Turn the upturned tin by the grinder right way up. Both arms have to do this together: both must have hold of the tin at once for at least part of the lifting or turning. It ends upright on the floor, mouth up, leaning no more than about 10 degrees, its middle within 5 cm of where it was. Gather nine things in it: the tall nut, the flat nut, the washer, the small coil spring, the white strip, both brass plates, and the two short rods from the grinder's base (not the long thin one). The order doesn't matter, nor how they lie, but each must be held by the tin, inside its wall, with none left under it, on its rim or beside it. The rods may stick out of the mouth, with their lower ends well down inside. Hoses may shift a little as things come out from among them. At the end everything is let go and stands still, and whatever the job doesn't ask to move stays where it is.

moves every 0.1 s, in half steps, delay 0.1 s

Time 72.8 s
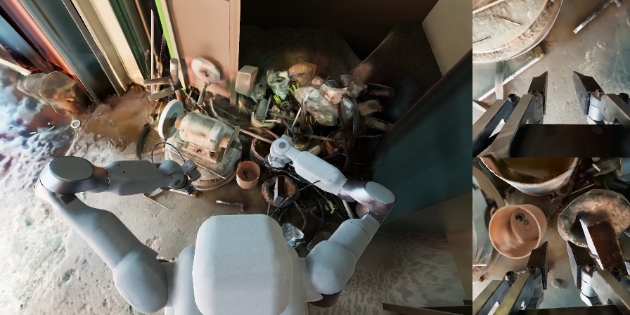C566 R545811373497599514591509459023e615720307 L453808351511599511566501425029e388667313

R543512474501488498500
R552518470503484499500
R571524465502482497500
R547516472501488498500
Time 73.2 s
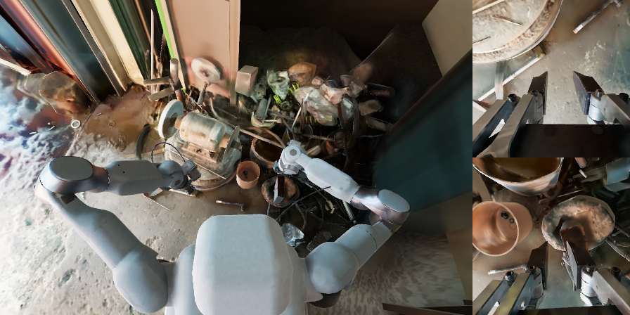C566 R558814368496599516595509471023e623716298 L453808351511599511566501425029e388667313

R543518474500488500500
R551524472501484498500
R568532466502484497500
R542524471500488500500
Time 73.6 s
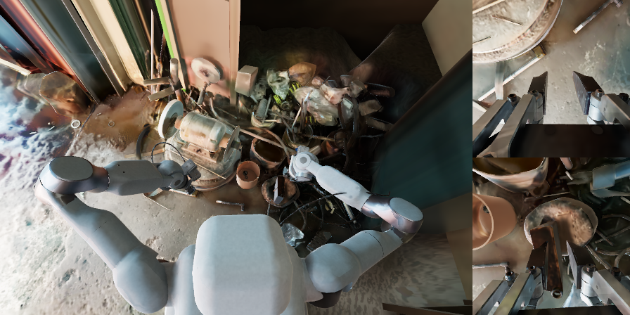C566 R568818364495598518598508482023e629713291 L453808351511599511566501425029e388667313

R544526472498488499500
R552530475503484499500
R570538467502486497500
R548528473499490497500e513474482
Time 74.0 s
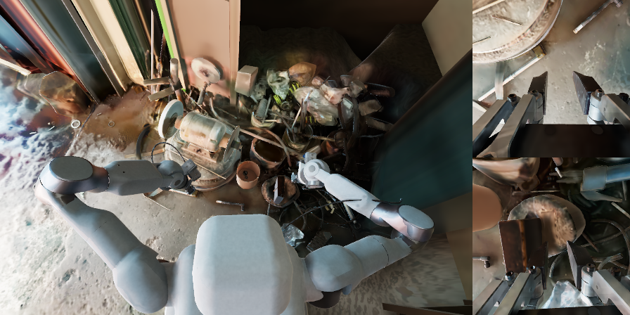C566 R576823361493598519599508491023e632710285 L453808351511599511566501425029e388667313

R543528474499490497500e511474485
R554532478504484498500
R568540470501484498500
R548530473498490499500
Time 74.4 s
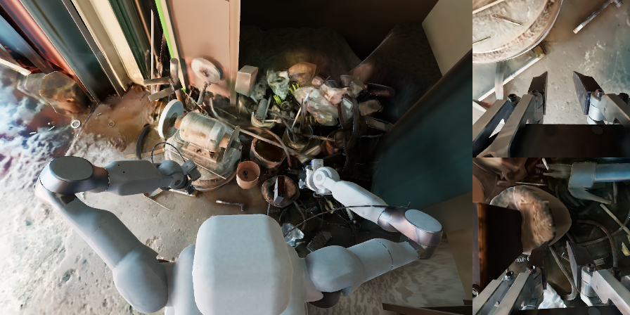C566 R586829357492598520600508502023e635706280 L453808351511599511566501425029e388667313

R546530476501490498500
R551536476504486498500
R566546467502486497500
R546532476499490497500
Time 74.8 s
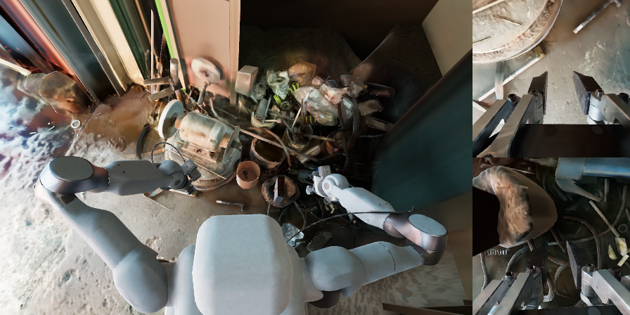C566 R595835353491597522599506513023e636704277 L453808351511599511566501425029e388667313

R546532476499490497500e503488499
R550538478503484499500e502490501
R566546474502484497500
R551532481502492497500
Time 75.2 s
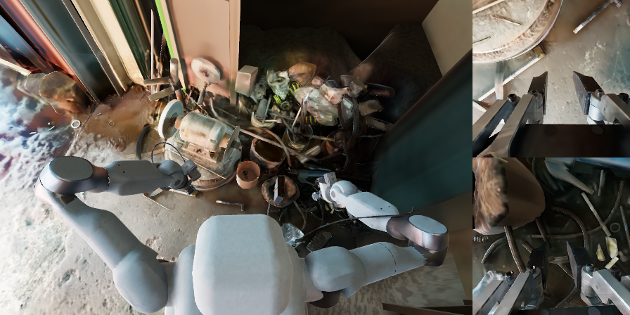C566 R604842349489597522597506524023e637703276 L453808351511599511566501425029e388667313

R544534480501490498500
R548542477503484499500
R562552473502484497500
R545538478501490498500
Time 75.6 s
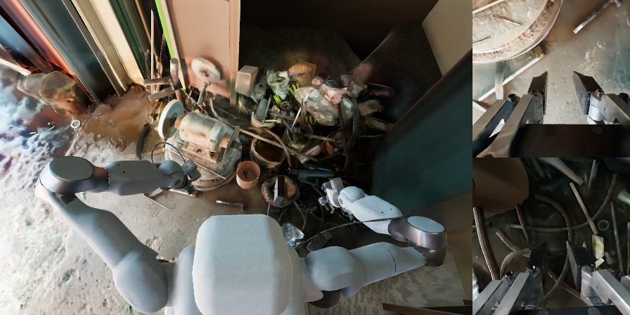C566 R614850345488597523594504534023e637704276 L453808351511599511566501425029e388667313

R539538481501490498500
R539542485503486499500
R539544481501488498500
R538534483500492496500
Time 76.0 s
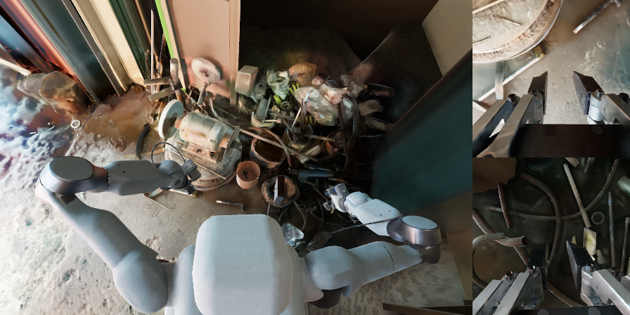C566 R622859342486596523590503544023e635707278 L453808351511599511566501425029e388667313

R523522488
R515520490500496500500
R513520494502494501500
R515520490501494498500
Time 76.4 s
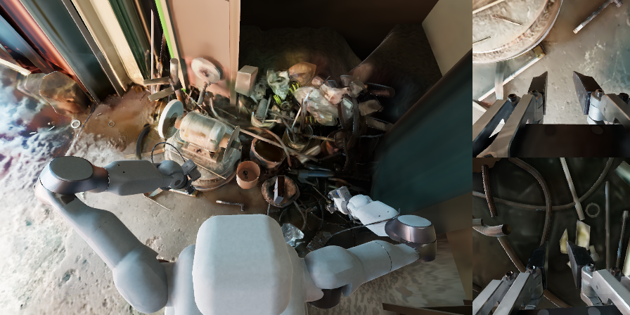C566 R625863341485596524588502547023e634710279 L453808351511599511566501425029e388667313

R514516492
R508514493500496500500
R508514493
R511516493500496500500
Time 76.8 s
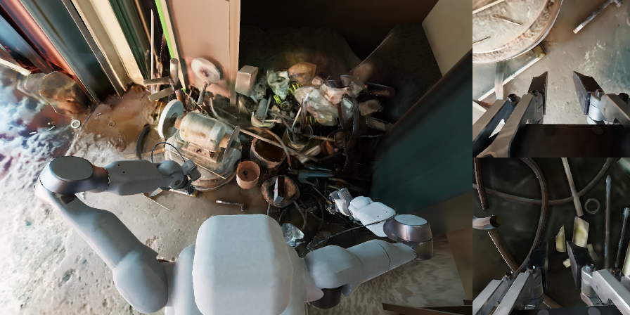C566 R627865341485596524587501549023e633712280 L453808351511599511566501425029e388667313

R508514493
R507508495
R503502495
R500502496
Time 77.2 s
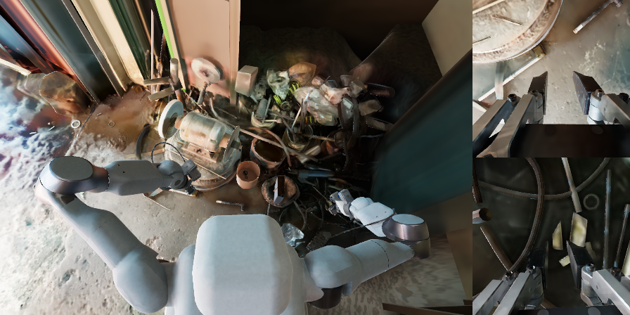C566 R628867340485596523586501551023e633713281 L453808351511599511566501425029e388667313

R500502496
R500500496
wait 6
R499512502500496500500
R498520503
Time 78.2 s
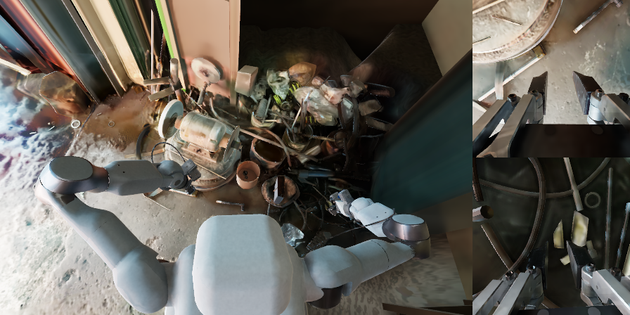C566 R628867340485596523586501551023e633713281 L453808351511599511566501425029e388667313

R497522501500496500500
R500514500
R501514498
R499514502
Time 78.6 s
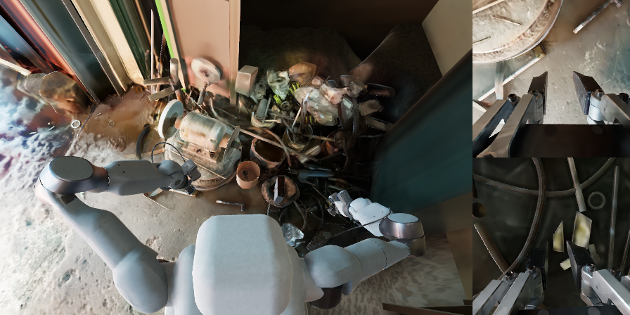C566 R628871340484596523585501553023e631716282 L453808351511599511566501425029e388667313

R497514501
R500512500
R498514499
R498510499
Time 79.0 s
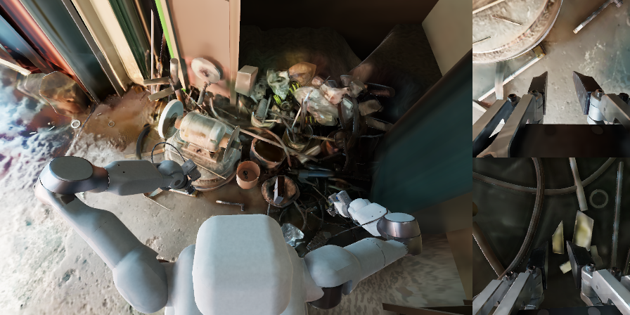C566 R628873340484596523585501553023e630718283 L453808351511599511566501425029e388667313

R498504499
hold
hold
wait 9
R498504499500500500477
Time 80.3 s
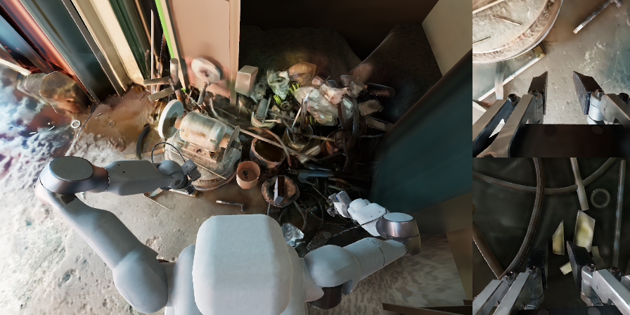C566 R628873340484596523585501553023e630719283 L453808351511599511566501425029e388667313

R497506501500500500477
R497504501500500500486
R497504501498500499489
R497504501498500499489
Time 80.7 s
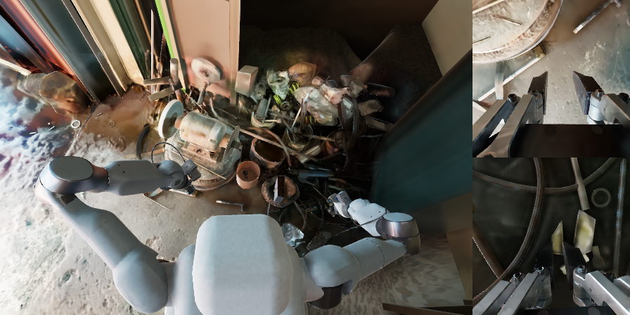C566 R628874340484596523585501553012e630719283 L453808351511599511566501425029e388667313

R497504501500500500489
R497504501
R497504501
R497504501
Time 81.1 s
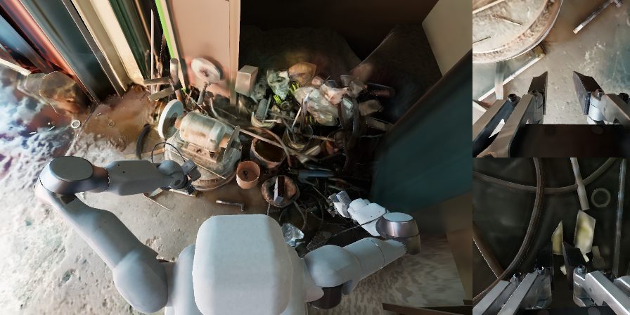C566 R628874340484596523585501553013e630718283 L453808351511599511566501425029e388667313

R497504501
R497504501
R497504501
R497504501
R497504501
R497504501
R497492501
R497482501
R491464504500502500490
R485452510500506500490
R460434516499510502490
